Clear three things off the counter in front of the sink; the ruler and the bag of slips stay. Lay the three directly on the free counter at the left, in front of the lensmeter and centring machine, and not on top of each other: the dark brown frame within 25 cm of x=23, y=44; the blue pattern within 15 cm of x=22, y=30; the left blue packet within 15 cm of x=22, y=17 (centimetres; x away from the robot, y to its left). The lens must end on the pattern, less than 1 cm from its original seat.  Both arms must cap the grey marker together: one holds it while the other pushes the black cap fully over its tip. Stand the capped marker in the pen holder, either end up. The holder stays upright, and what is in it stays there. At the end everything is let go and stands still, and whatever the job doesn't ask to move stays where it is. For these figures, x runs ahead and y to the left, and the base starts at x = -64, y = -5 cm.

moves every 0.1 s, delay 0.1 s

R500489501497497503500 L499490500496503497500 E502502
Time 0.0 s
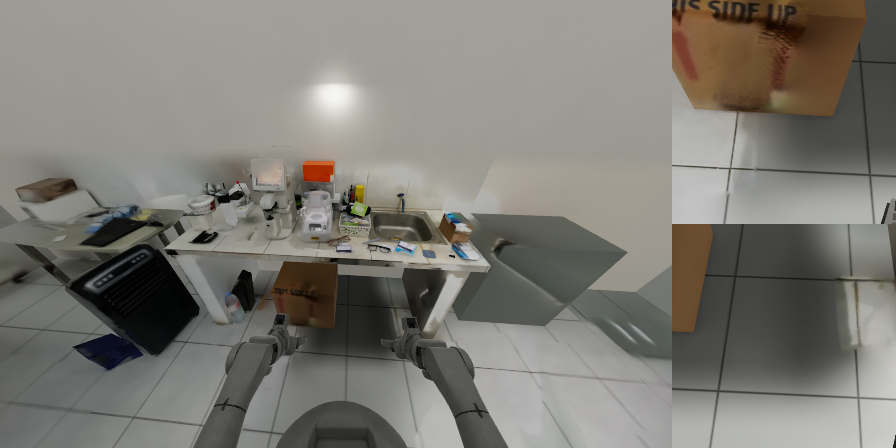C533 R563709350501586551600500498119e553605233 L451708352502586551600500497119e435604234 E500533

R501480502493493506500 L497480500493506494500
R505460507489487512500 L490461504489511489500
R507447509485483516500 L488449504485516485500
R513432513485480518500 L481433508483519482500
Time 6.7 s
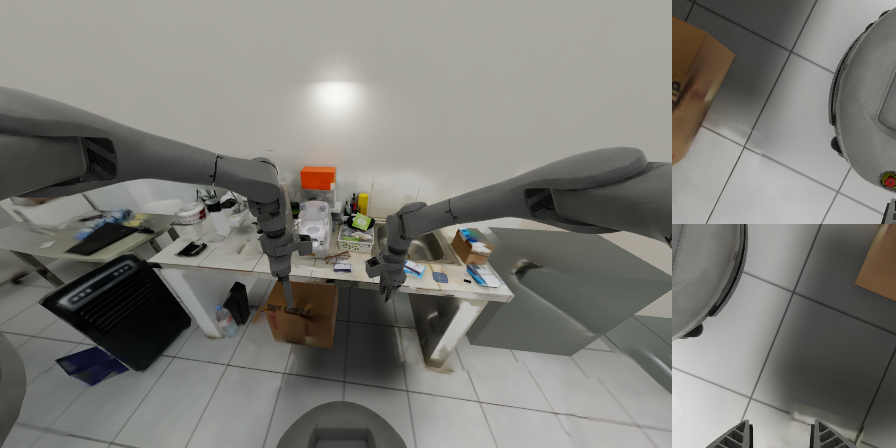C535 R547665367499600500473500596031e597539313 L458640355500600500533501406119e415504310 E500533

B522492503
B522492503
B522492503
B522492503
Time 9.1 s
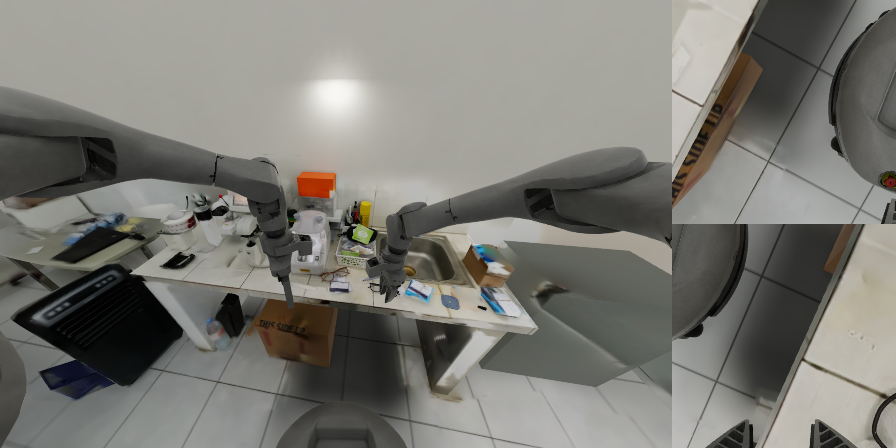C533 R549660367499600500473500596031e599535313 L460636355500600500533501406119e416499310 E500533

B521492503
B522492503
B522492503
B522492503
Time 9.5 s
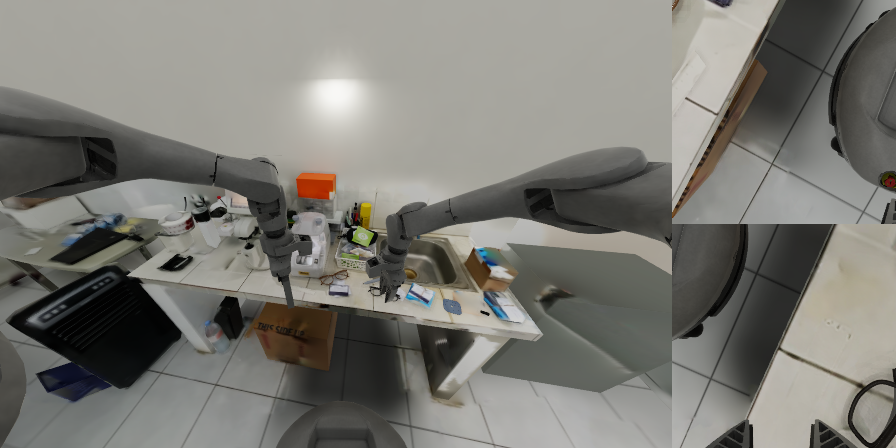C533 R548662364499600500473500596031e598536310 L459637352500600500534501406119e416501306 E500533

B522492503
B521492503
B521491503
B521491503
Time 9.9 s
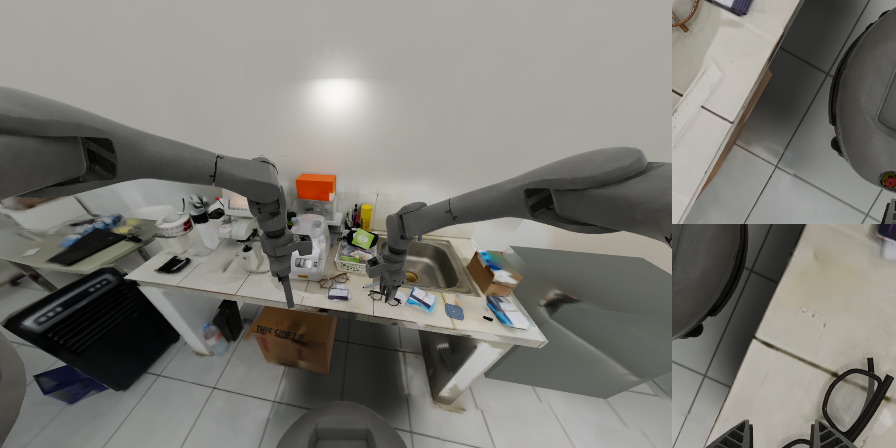C533 R549662367499600500473500596031e599536312 L460637355500600500533501406119e417501309 E500533

B521491503
B521492502
B522492502
B522492503
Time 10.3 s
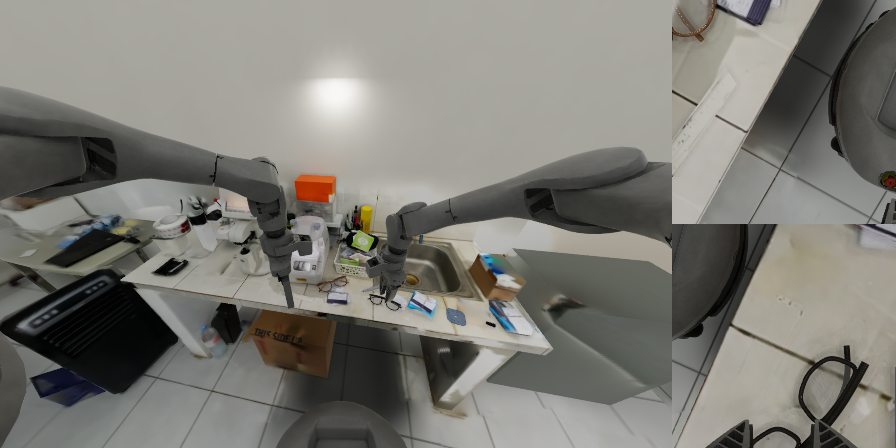C534 R549663366499600500473500596031e599537312 L460638353500600500534501406119e417502307 E500533

B522492503
B522492503
B521492503
B521492503
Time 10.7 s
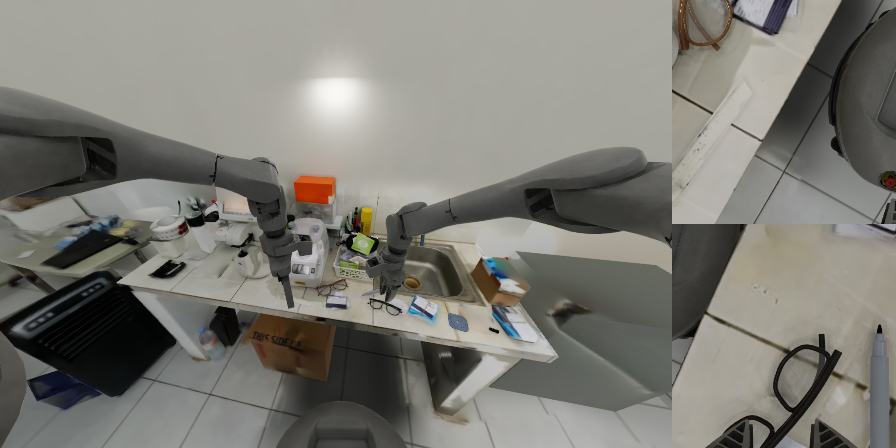C533 R549662366499600500474500596031e599536311 L460637354500600500533501406119e417501309 E500533

B521492503
B521491503
B521491503
B522491503
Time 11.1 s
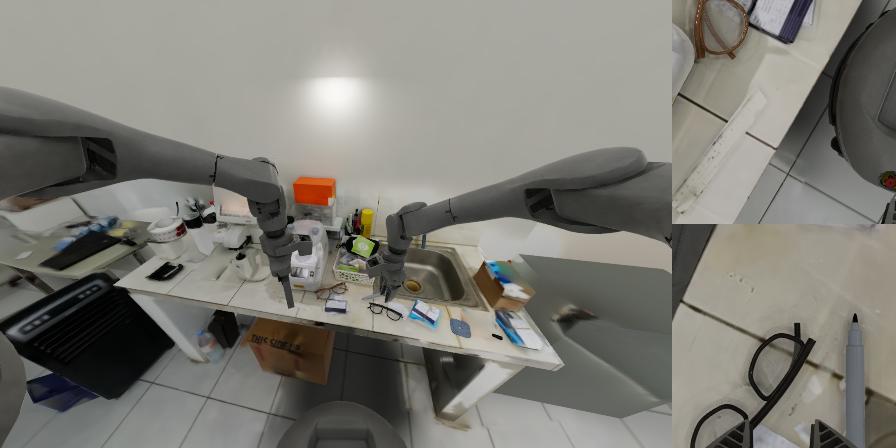C533 R547658369499600500473500596031e597532314 L458633357500600500533501406119e415497311 E500533

B522492503
B522492503
B522492503
B521492503
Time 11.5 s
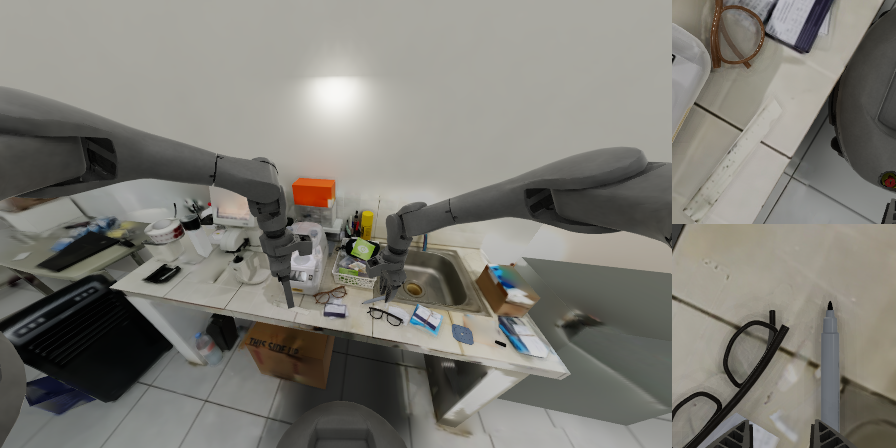C534 R548662366499600500474500597031e597536310 L459637355500600500532501405119e415500310 E500533

B516493502
B512495501
B507496501
B504497500
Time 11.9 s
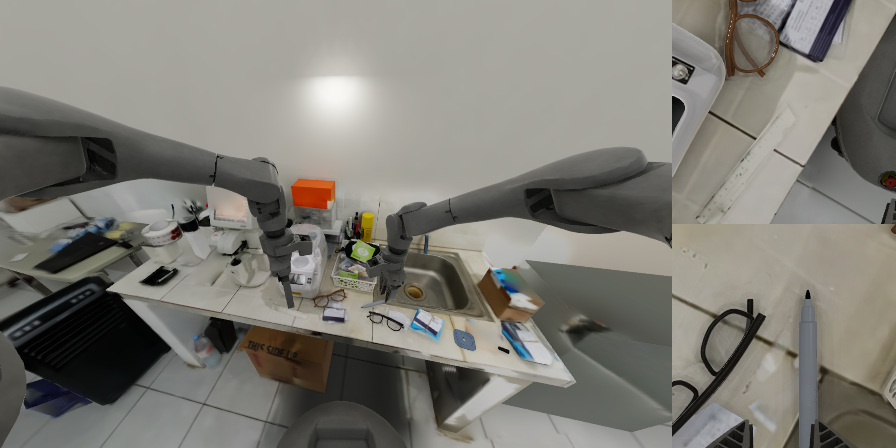C533 R550660365499600500474500596031e599534310 L461635354500600500533501406119e417499308 E500533

hold
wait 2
R493505500
R486509501
R477513502
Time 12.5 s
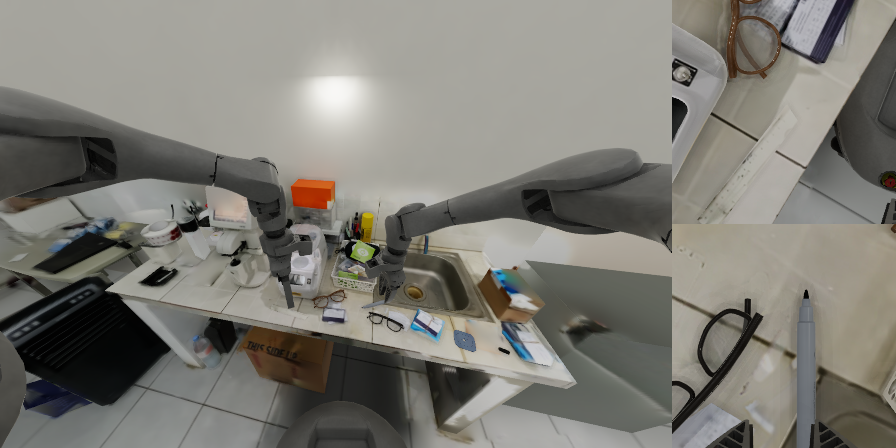C533 R548662365499600500473500596031e597536311 L461635353500600500533501406119e417499308 E500533

R472516502500500500500
R476517501
R482517500
R490513500
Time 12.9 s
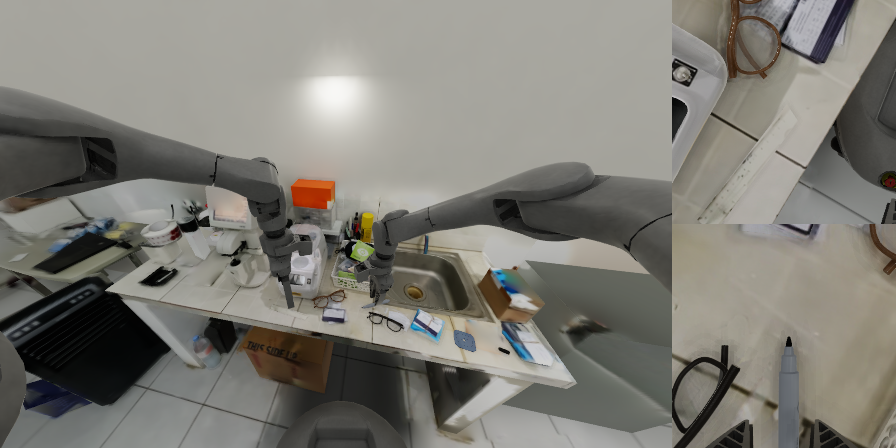C533 R540667366500600500473500596031e591540313 L461635353500600500533501406119e417499308 E500533

R495510499
R497506500
R497503501
R497501501
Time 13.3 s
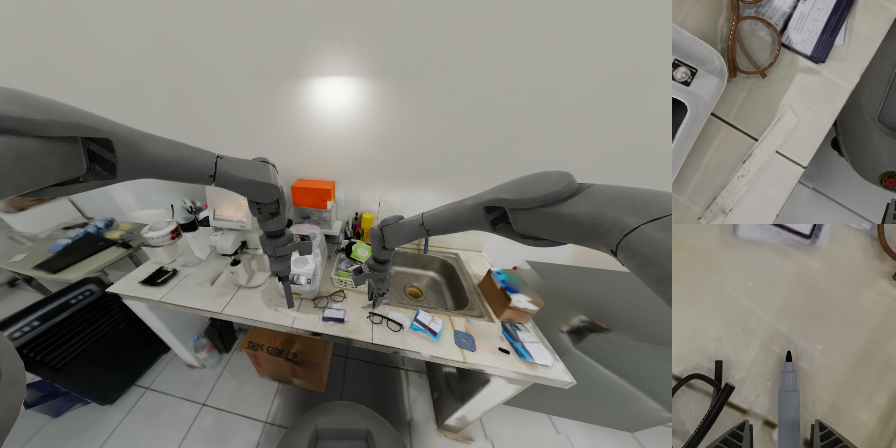C533 R539671365500600500473500596031e589543313 L461635353500600500533501406119e417499308 E500533

R497500501
R497499502
R497499502
R497499501
R498499500
hold
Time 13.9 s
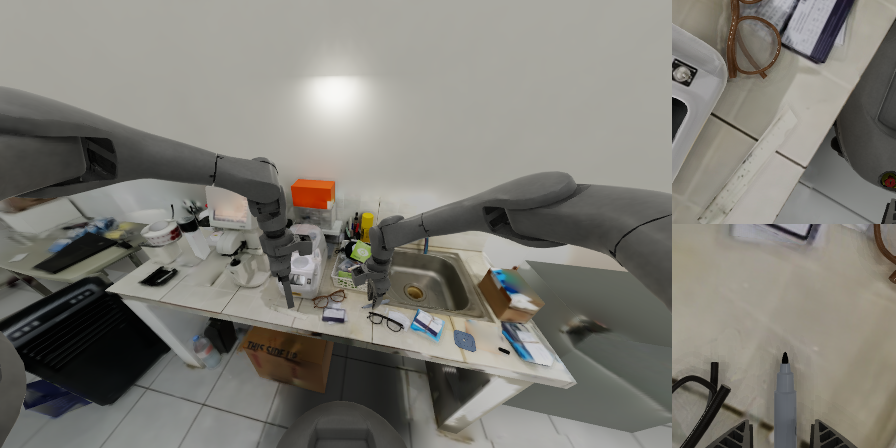C533 R538671366500600500473500596031e589544313 L461635353500600500533501406119e417499308 E500533

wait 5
R500501501
R500502501
R501503501
R500503500
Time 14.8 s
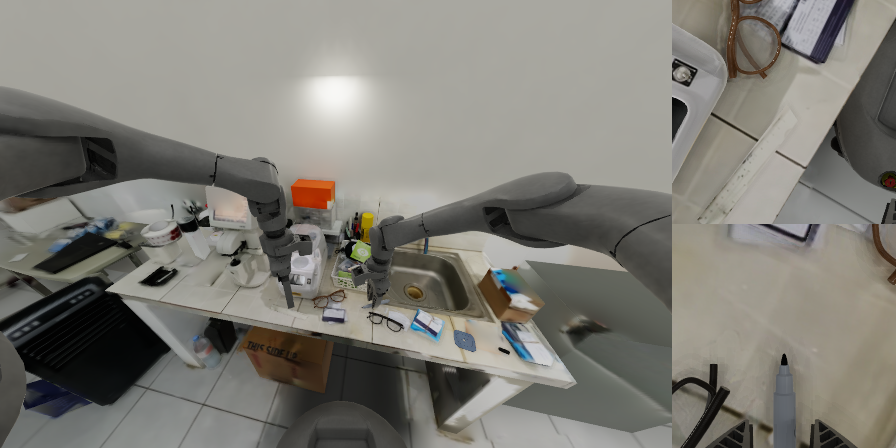C533 R539671366499600500474500596031e589544313 L461635353500600500533501406119e417499308 E500533

R500503500
R500503500
R500504500
R500504501
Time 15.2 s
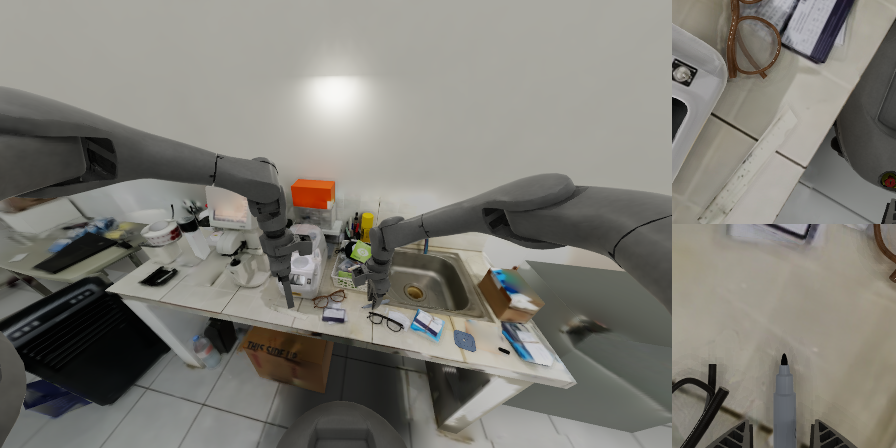C533 R539672366499600500474500596031e589544313 L461635353500600500533501406119e417499308 E500533

R500504501
R500504500
R501504500
R501503501
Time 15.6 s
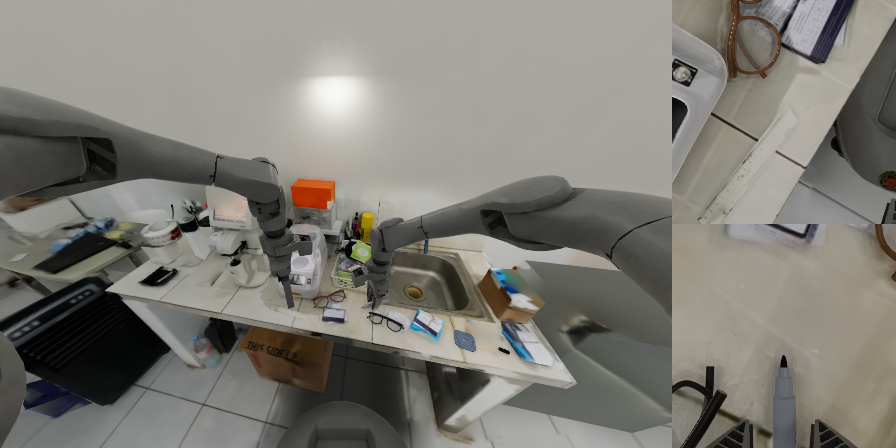C533 R539673366499600500474500597031e588545313 L461635353500600500533501406119e417499308 E500533

R501503501
R501504501
R501504501
R501504501
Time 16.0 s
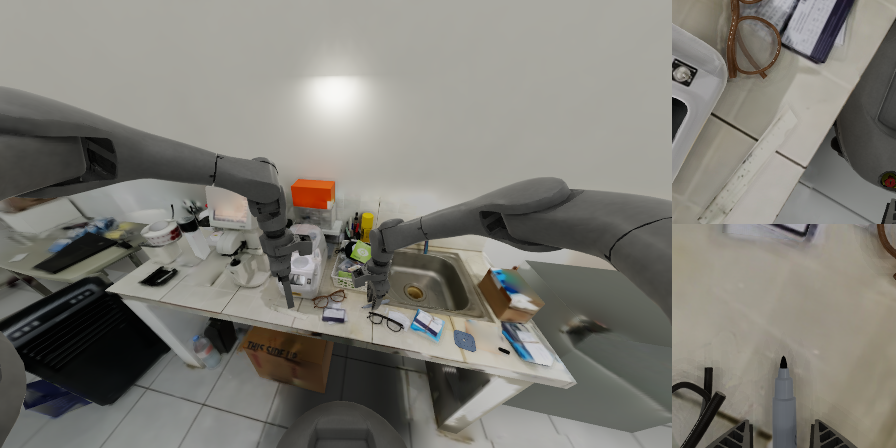C533 R539674366499600499474500597031e588546313 L461635353500600500533501406119e417499308 E500533

R502504501
R502504502
R502504502
R501504501
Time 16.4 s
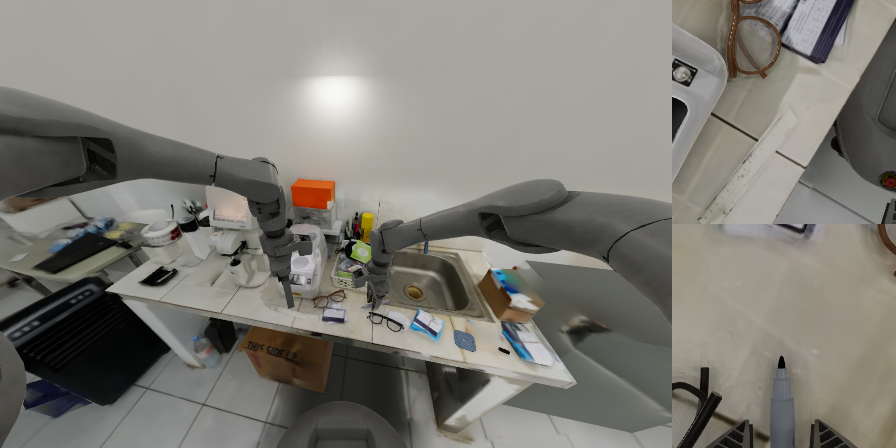C533 R539675366499600500474500597031e588546313 L461635353500600500533501406119e417499308 E500533

R501504500
R500500500500500500500
hold
hold
hold
R501502500
R501502500
R500502500
R500502500
R501502500
R501502500
R501502500
R501502500
R501502500
R501502500
R501502500
R501502500
R501501500
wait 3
R501501500500500500470
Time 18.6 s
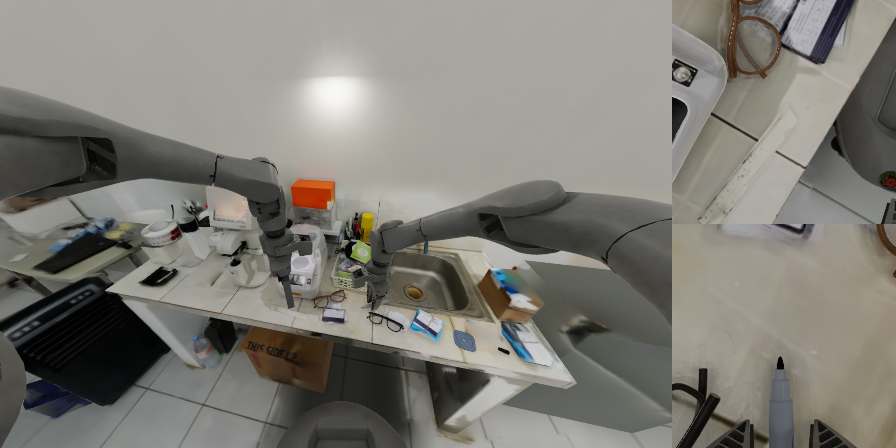C533 R538675366499600500474500597030e588547313 L461635353500600501533501406119e417499308 E500533

R500501500500500500470
R500501500500500500488
R500500500500500500490
R500500500500500500490
R500500500500500500490
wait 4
R500492500 L505502498500504499500
R500483500 L509503497500509499500
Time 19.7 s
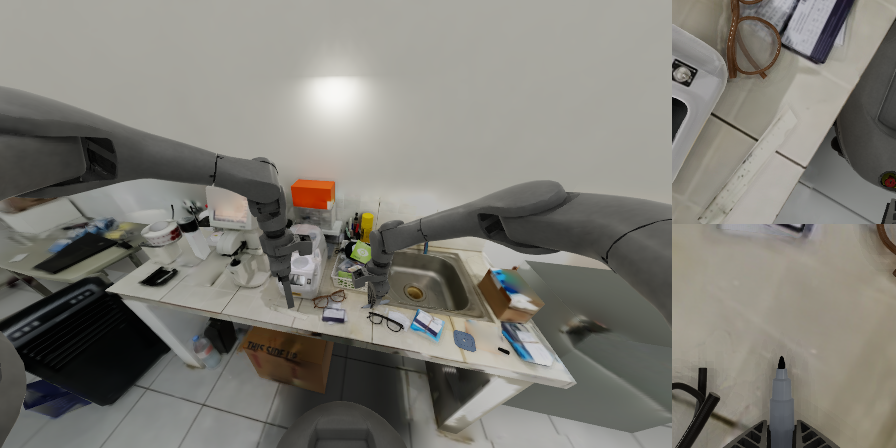C533 R538675366499600500474500597012e588545313 L461635354500600501531501405119e418499308 E500533

R502465502 L521505494499508497494
R502453502 L531507494499505496494
R522457498 L534509494499489495491
R542466493 L533510496498474494494
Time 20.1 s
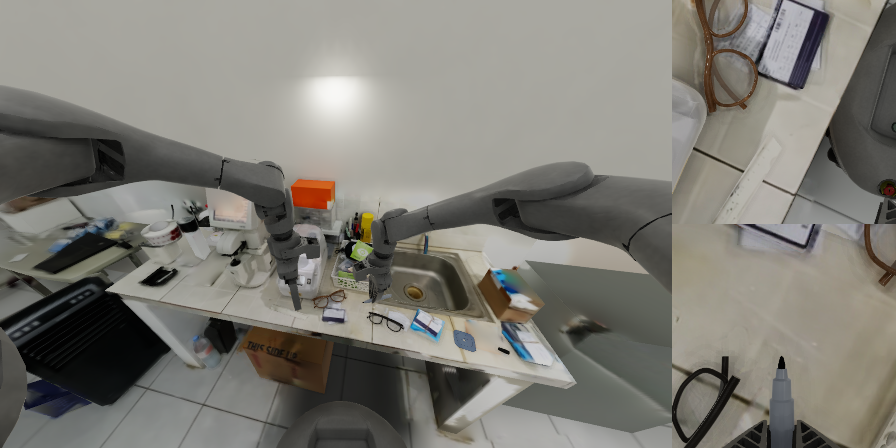C533 R540661365498600500473500596012e595538311 L473636352506600501530499405109e420501310 E500533

R560478488 L528515495496468495490e506522510
R561484488e548488470 L530517496495468495493e511517510
R562487486e546493465 L537513502496468494490
R563489483 L538512503495468494494
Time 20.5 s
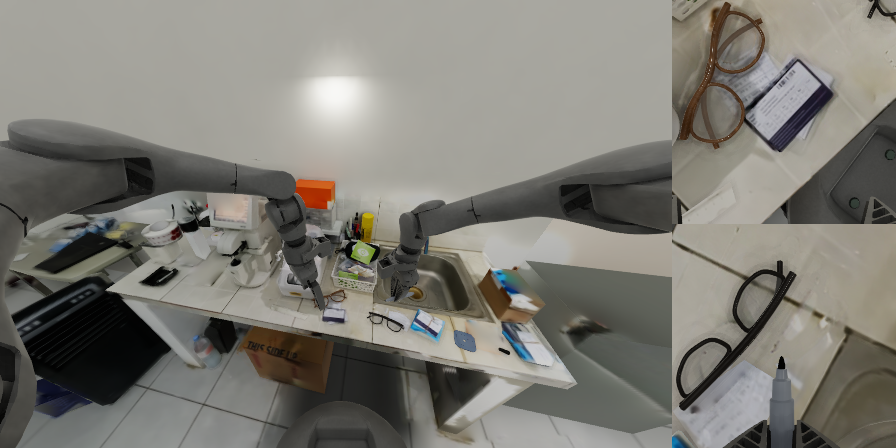C533 R564656359499600500473500596012e611531302 L487641350515599499568489428095e422508313 E500533

R556490486 L537513502494468494490
R548489490501501500490 L538512502494468494493
R538491492 L537512501493468494490
R531492493 L537512500492469494494
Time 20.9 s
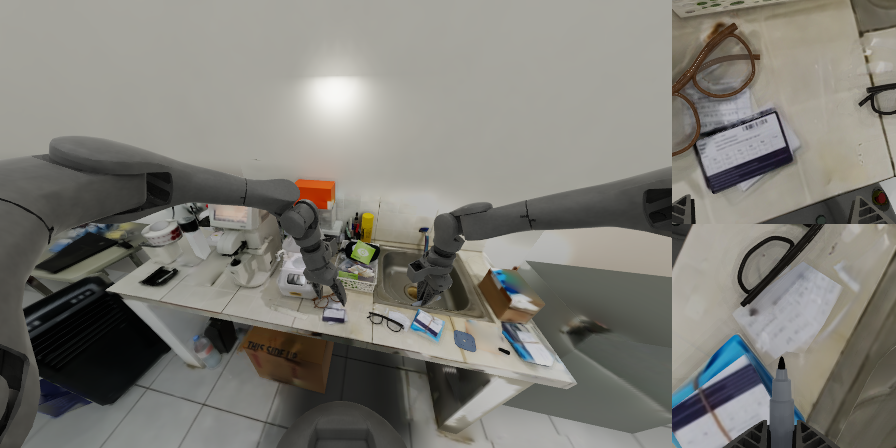C533 R584653354499600500474500597012e622528290 L502644351524597499592477467081e425514316 E500533

R522494495 L538513498491469495490
R516495497 L539513497491469494493e500530503
R508497498 L539513497490470494490e499535502
R504498499e502504497 L536517493488470494494
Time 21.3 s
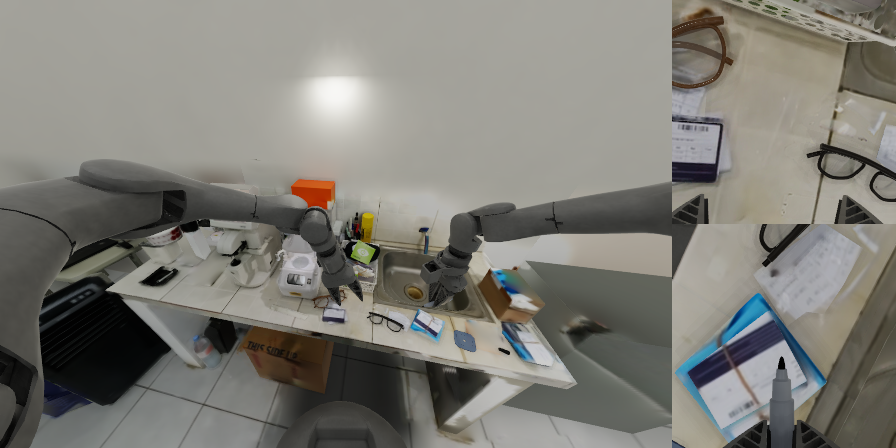C533 R590652352499600501474499597012e626528284 L516647352532595500595468507068e426522317 E500533

R502499499e501504499 L537517494487470494490
R501500498 L539514494487470494493
R501501498 L535522486484470494490
R501500498 L537523484483470494494
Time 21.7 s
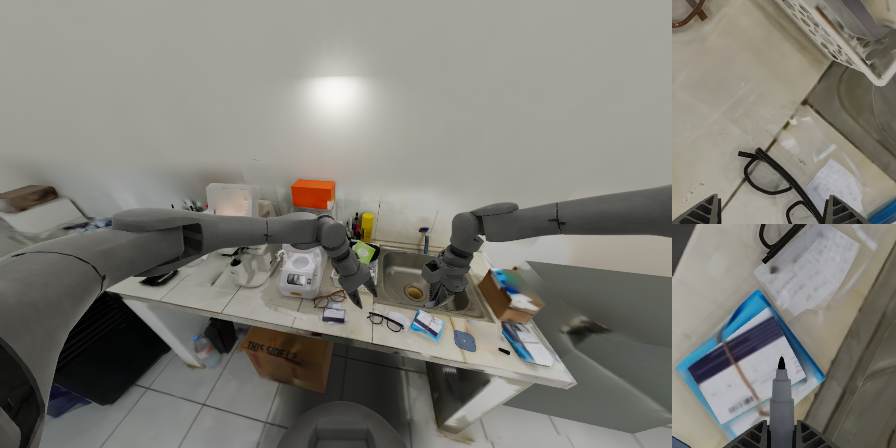C533 R590651353499600501474499597012e626529284 L534650353542591501575464555053e427542315 E500533

L538522486483471494490
L538520488482471494493
L539518488482472494490
L540518488481472494494
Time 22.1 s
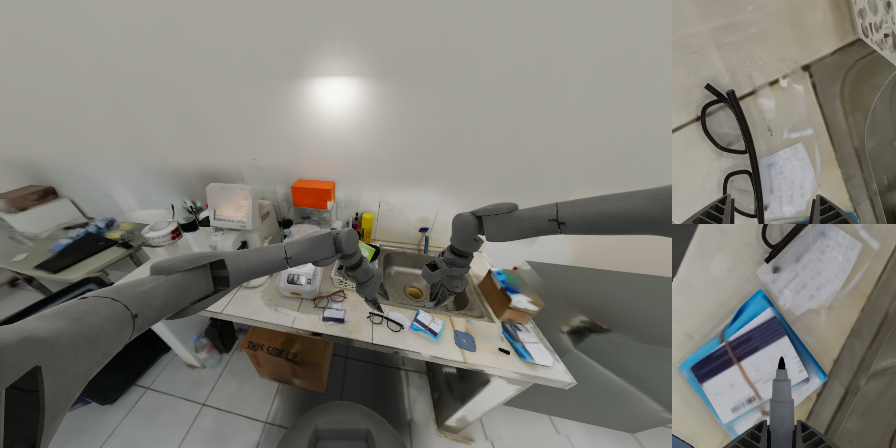C533 R591651352499600500474499597012e626529284 L549655352550587500543475587038e434562311 E500533

L538515489483475494492
L535514490484478495495
L528511491487483496494
L523508493490487497500e526524484
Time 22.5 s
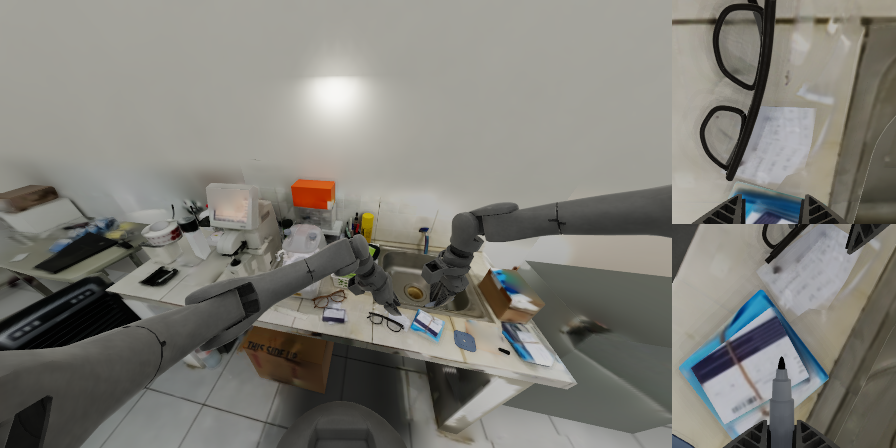C533 R591651352499600500474499597012e626529284 L562659350556583500512492599028e445574306 E500533

L516506495493491498500e521521484
L514507490493494498500
L507505493496497499500
L502502498
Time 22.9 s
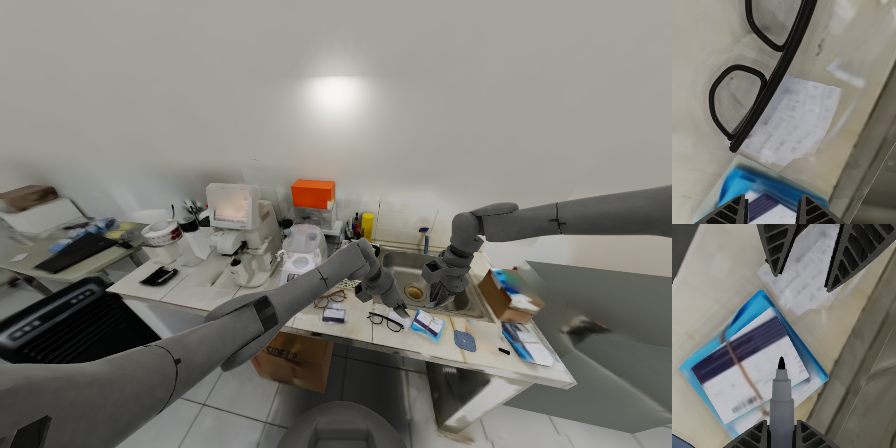C533 R591651352499600500474499597012e626529284 L566661349558582499503499600026e451579302 E500533

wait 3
B503495495
B505491489
B506488484
B507486482
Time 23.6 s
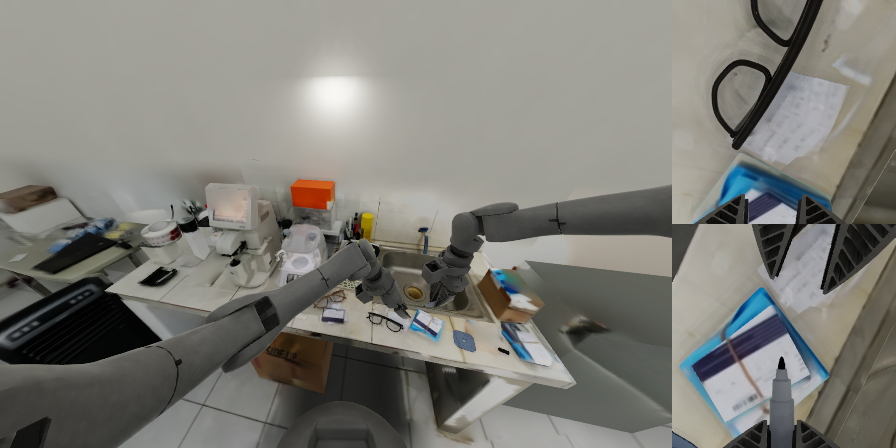C533 R590652353499600500475499597012e626530284 L566662350558582499502500600026e452580303 E500533

B507485480
B507484480
B507484481
B507484481
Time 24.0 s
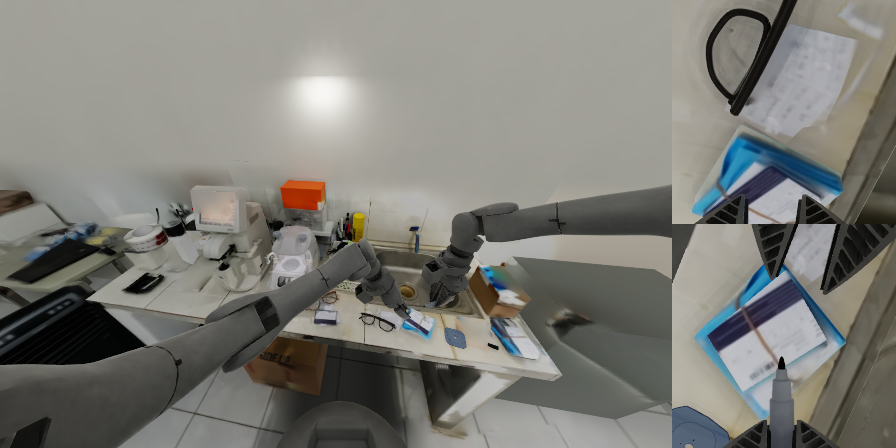C534 R592654350499600500474499597012e627532281 L568664347558581499502500600026e453582300 E500533

B508484481
B508484480
B508484480
B508484480
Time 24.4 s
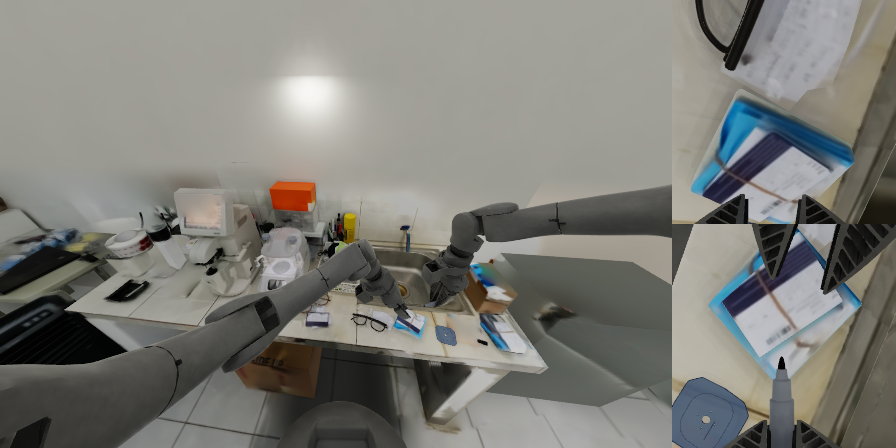C534 R591655353499600500475499597012e626533284 L567665350558581499502500600026e452583303 E500533

B507484480
B507484481
B507484481
B507484481
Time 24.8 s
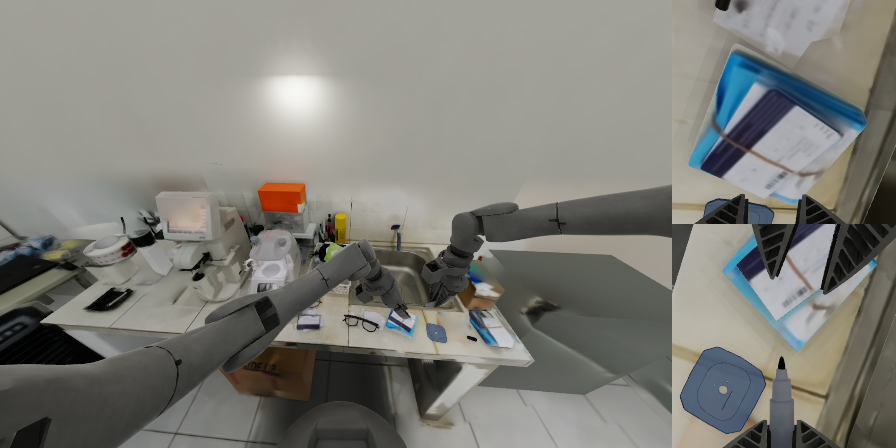C533 R593656352499600500475499597012e628534283 L568666349558581498503500600026e454584303 E500533

B508485480
B508485480
B508485480
B508484480
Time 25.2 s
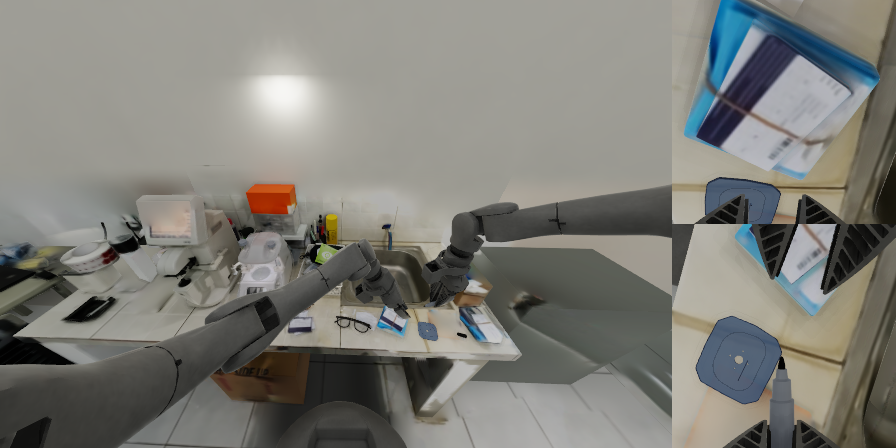C533 R590654353499600500475499597012e625532284 L566664350558581498503500600026e451582304 E500533

B508484481
B508484481
B508484481
B507484480
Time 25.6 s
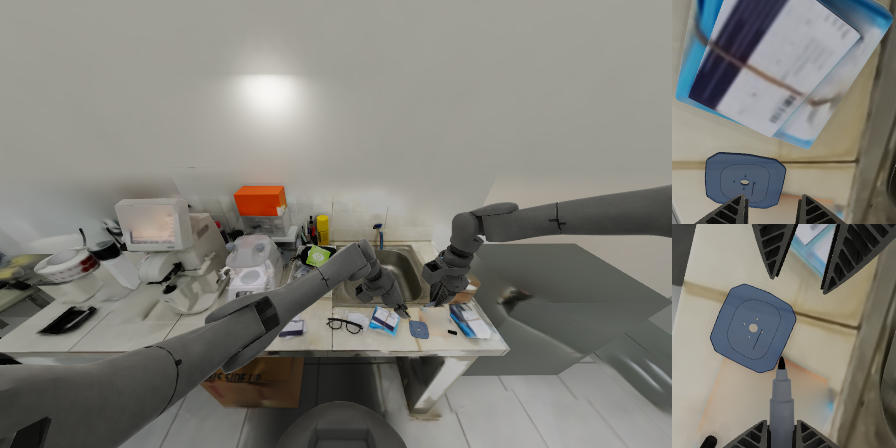C533 R590657352499600500475499597012e625535283 L566667350558581498503500600026e451585303 E500533

B507484480
B507485480
B508485480
B508485480
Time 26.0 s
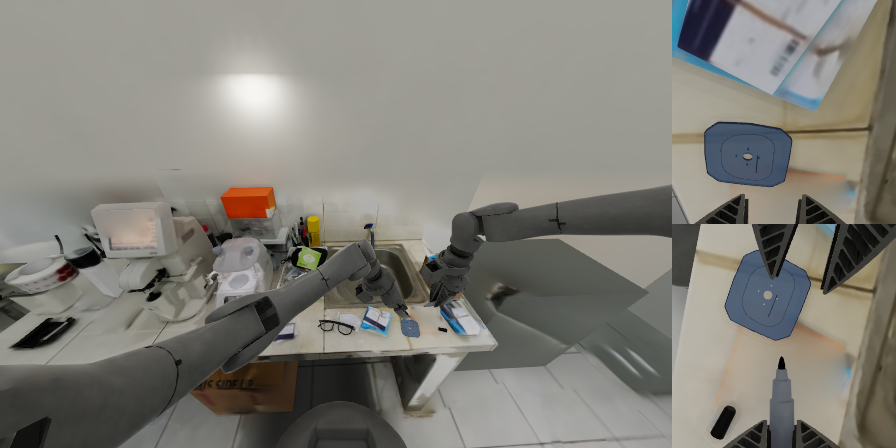C533 R592653354499600500474499597012e627530285 L568662351558581499502500600026e453581303 E500533

B508485481
B508484481
B508484481
B508484481
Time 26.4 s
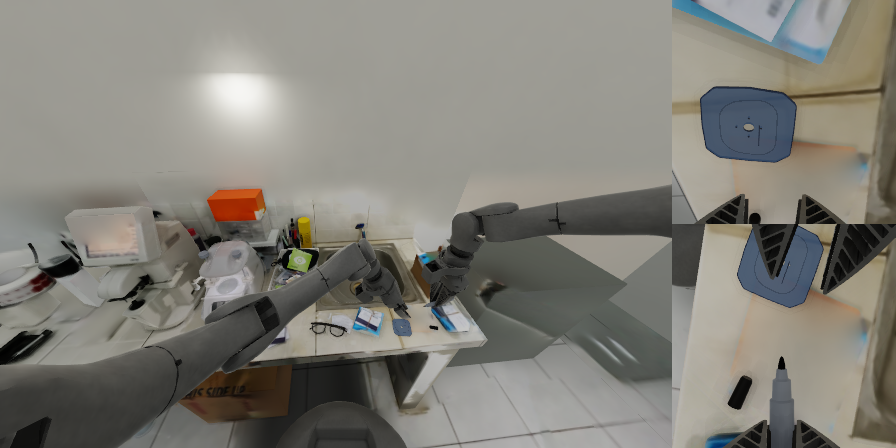C533 R593653352499600500474499597012e629530283 L569663349558581499502500600026e455581301 E500533

B508484480
B508485480
B508485480
B508485480
